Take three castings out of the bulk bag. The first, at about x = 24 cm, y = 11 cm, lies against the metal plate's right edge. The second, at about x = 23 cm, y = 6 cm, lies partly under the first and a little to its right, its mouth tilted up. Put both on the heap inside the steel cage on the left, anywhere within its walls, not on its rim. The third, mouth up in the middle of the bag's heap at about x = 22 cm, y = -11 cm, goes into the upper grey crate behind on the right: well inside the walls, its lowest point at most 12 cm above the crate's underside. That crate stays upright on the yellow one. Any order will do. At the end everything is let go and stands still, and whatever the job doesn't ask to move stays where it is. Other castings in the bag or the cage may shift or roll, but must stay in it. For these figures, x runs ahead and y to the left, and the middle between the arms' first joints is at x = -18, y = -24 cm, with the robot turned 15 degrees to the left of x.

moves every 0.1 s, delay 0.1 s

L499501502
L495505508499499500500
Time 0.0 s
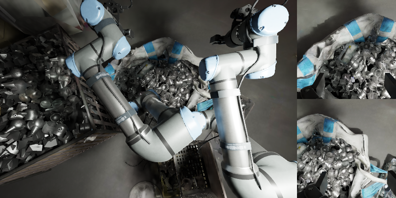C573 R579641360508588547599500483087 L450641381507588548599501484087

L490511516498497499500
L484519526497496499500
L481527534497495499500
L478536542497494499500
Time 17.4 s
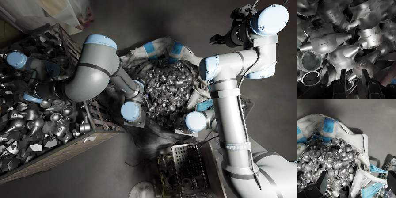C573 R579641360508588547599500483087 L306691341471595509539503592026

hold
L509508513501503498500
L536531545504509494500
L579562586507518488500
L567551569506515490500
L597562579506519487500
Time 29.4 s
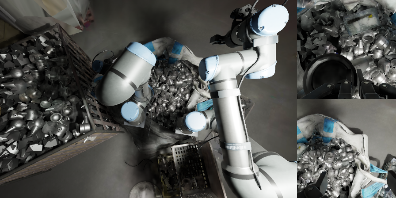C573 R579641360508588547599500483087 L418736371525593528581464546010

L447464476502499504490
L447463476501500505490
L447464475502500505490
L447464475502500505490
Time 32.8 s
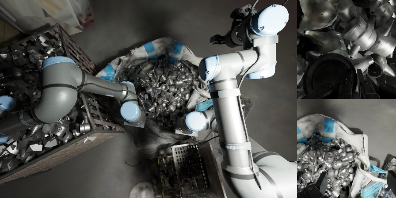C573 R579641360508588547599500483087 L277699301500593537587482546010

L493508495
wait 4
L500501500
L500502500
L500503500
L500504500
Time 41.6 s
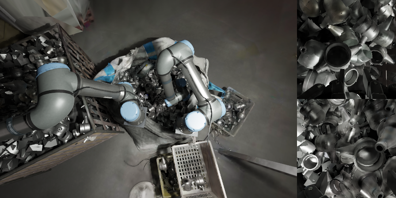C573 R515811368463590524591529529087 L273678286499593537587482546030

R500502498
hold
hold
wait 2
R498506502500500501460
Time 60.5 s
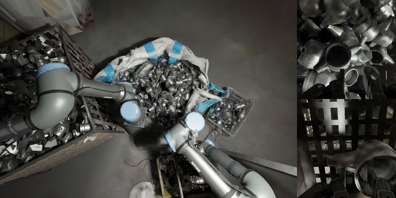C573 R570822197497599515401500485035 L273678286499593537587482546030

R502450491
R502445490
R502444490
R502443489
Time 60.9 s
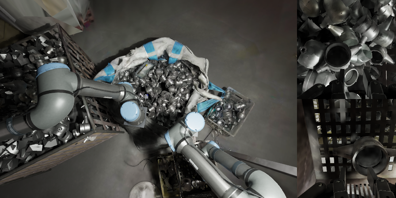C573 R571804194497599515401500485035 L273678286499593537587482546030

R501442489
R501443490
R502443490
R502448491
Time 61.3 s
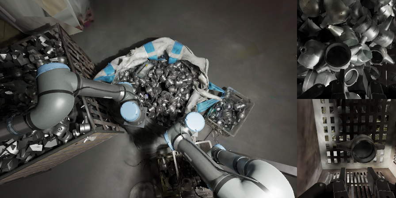C573 R571784191497599515401500485035 L273678286499593537587482546030

R502452492
R501472494
R501487496
hold
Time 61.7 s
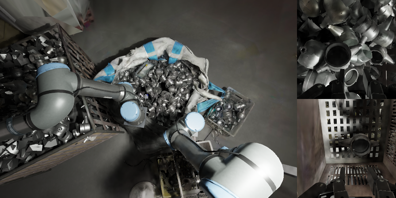C573 R571772189498599515401500485035 L273678286499593537587482546030

hold
hold
hold
hold
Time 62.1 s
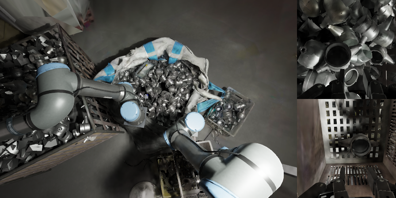C573 R572772189498599515401500485035 L273678286499593537587482546030

hold
hold
hold
hold
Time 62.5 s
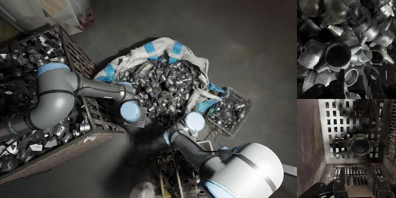C573 R572772189498599515401500485035 L273678286499593537587482546030

hold
hold
hold
hold
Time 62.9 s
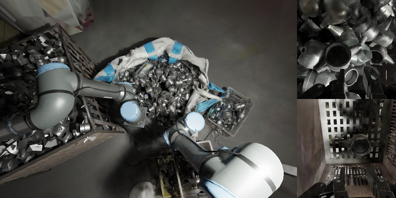C573 R572772189498599515401500485035 L273678286499593537587482546030

done
